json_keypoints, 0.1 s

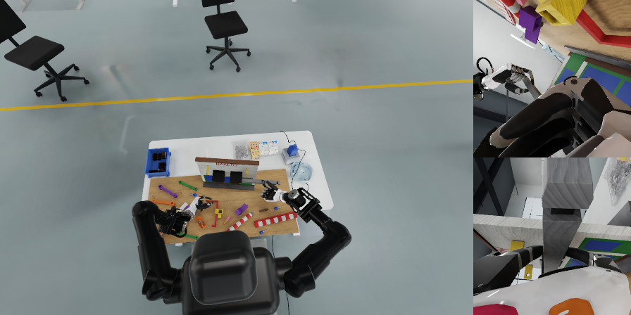R 474 -177 193, 78 63 1, 6 -6 -100, 19, tips -24 124 188, -26 165 195, -32 130 140, -50 131 137, -69 135 136. L 389 109 130, 30 -93 -22, 78 37 -51, 24, tips 25 124 189, 26 170 195, 33 132 138, 50 134 137, 68 137 134. Camera 8 -25 1314, 49 -1 -87, -2 -100 0
{"right": {"points": [380.7, -252.4, 191.5, 472.6, -175.5, 212.1, 474.9, -177.7, 173.4], "thumb": [-24.3, 123.6, 187.8], "index": [-25.9, 165.2, 194.6], "middle": [-32.5, 129.8, 140.0], "ring": [-50.0, 130.8, 137.4], "little": [-69.3, 135.4, 136.0]}, "left": {"points": [352.4, 219.8, 155.7, 406.2, 116.8, 118.5, 371.8, 100.2, 141.1], "thumb": [24.7, 124.2, 189.5], "index": [26.0, 169.7, 194.5], "middle": [32.8, 132.1, 138.5], "ring": [49.8, 134.0, 136.9], "little": [68.3, 136.7, 134.5]}}

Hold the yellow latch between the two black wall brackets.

{"right": {"points": [380.5, -252.3, 191.2, 473.0, -176.1, 202.5, 474.2, -177.2, 182.6], "thumb": [-24.3, 123.3, 187.9], "index": [-25.9, 165.1, 194.5]}, "left": {"points": [373.4, 222.1, 159.9, 415.0, 117.6, 113.3, 378.7, 104.7, 128.2]}}
